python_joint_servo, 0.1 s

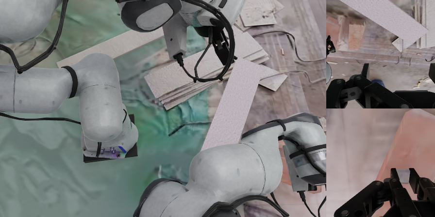R joints -109 -62 125 -85 55 117 9, 606 61 57, -1 0 -100, 11 99 0, 22. L joints 2 -64 9 -160 6 127 3, 348 362 411, 50 1 -87, -3 100 -1, 88. Camera 126 -32 927, 6 43 -90, 99 -13 0
right.servo_j([-1.902, -1.078, 2.179, -1.484, 0.959, 2.047, 0.156])
right.gripper.move(0.022)
left.servo_j([0.036, -1.114, 0.155, -2.801, 0.103, 2.212, 0.056])
left.gripper.move(0.088)

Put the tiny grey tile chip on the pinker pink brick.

right.servo_j([-1.919, -1.109, 2.187, -1.436, 0.966, 2.048, 0.186])
right.gripper.move(0.000)
